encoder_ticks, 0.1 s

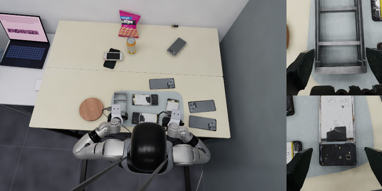R joints -7 -43 23 -49 100 37 -90, 198 -137 45, 58 -6 -81, -10 -99 0, 80. L joints 0 61 -16 -48 -100 34 69, 207 172 43, 59 4 -81, 7 -100 0, 75. Camera -22 26 1009, 34 1 -94, 7 -100 1
1974,1556,2313,1490,3187,2467,1020,80,2053,2747,1869,1497,911,2440,2836,75

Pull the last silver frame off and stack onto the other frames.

1979,1559,2325,1490,3184,2466,1021,82,2059,2748,1863,1495,913,2442,2834,63
